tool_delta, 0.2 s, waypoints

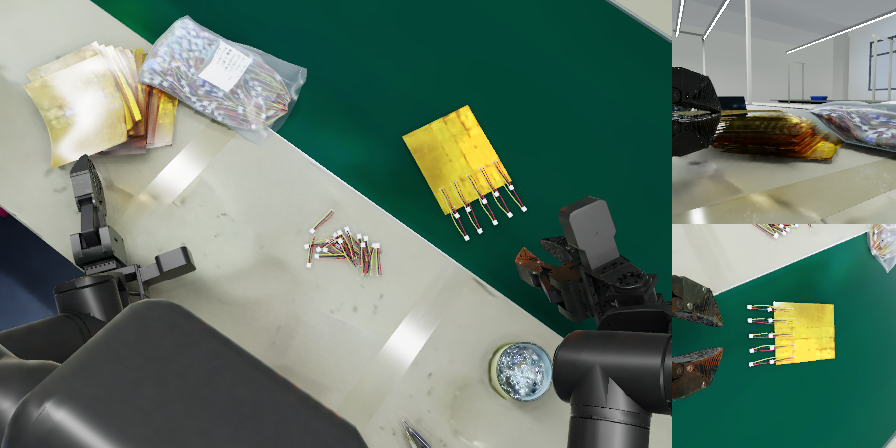R 277 1057 185, -21 87 45, 91 0 42, 23. L -375 1109 327, -26 8 96, 2 100 -8, 1. Camera 1164, 0 98 21, 100 0 0

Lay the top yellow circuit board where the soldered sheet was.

R500500500500500500501 L501495497500500500499
